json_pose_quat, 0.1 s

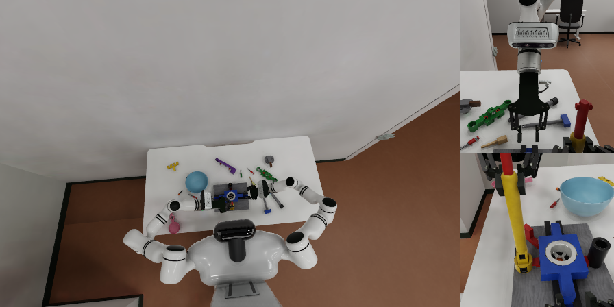R 289 -102 105, 1 70 -71, 100 -1 0, 30. L 222 7 207, 0 -87 -50, -100 0 -1, 18. Camera 74 11 1396, 36 -2 -93, -10 -100 -1
{"right": {"position": [0.289, -0.102, 0.105], "rotation": [0.265, -0.658, -0.651, -0.271], "gripper": 0.030}, "left": {"position": [0.222, 0.007, 0.207], "rotation": [0.352, 0.610, -0.615, 0.355], "gripper": 0.018}}

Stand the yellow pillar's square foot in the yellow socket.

{"right": {"position": [0.289, -0.101, 0.105]}, "left": {"position": [0.223, 0.007, 0.196], "rotation": [0.353, 0.608, -0.617, 0.353], "gripper": 0.000}}
